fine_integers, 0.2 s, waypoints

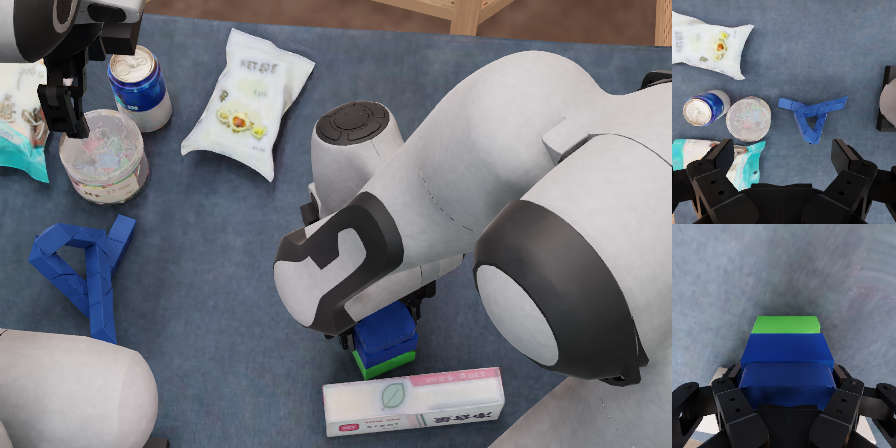R 199 -60 58, -23 -13 -96, 48 -88 0, 68. L 326 249 308, -2 -1 -100, -100 -1 2, 85. Camera -250 -51 1238, 44 4 -90, 9 -100 0
19922,-6027,5784,29540,7568,-4008,6797,32588,24940,30848,22163,-21968,-191,8492

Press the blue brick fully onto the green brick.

19928,-6022,6082,29550,7559,-4003,8500,32589,24939,30848,22163,-21969,-191,8491
